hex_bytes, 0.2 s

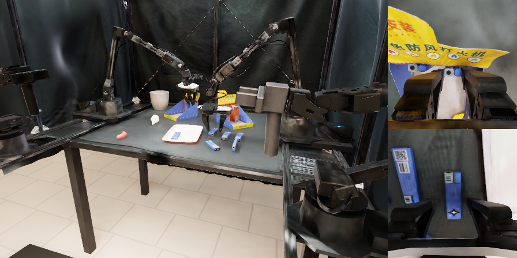R 94 336 996, 0 100 -1, -93 1 38, 46. L -16 273 1286, 27 94 21, 66 -2 -75, 24. Camera 350, 0 32 95, 100 0 0

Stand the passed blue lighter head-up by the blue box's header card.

800800800800800800F948028047FF80A80580268E
